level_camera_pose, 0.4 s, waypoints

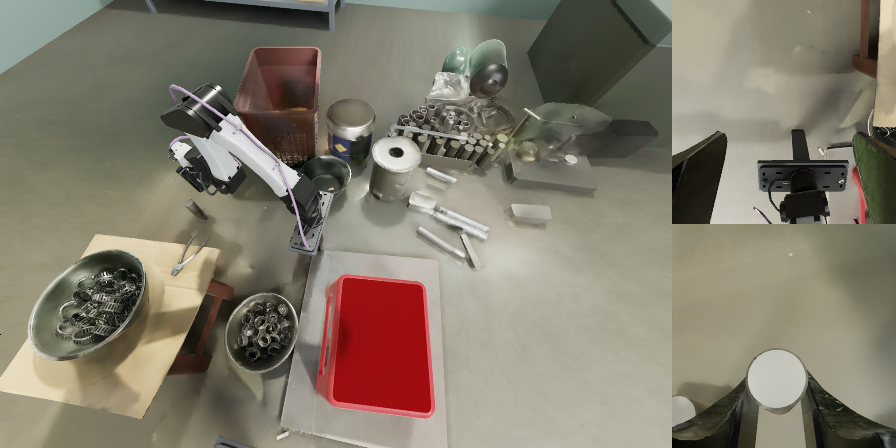R -513 663 538, -86 32 39, 41 0 91, 27. L -492 301 -240, -45 89 12, 24 -1 97, 87. Camera 811, 0 88 47, 100 0 0
R372666385414532539541500591027 L377575190455589512524499597087

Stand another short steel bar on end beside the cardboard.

R373684384415536539542500591011
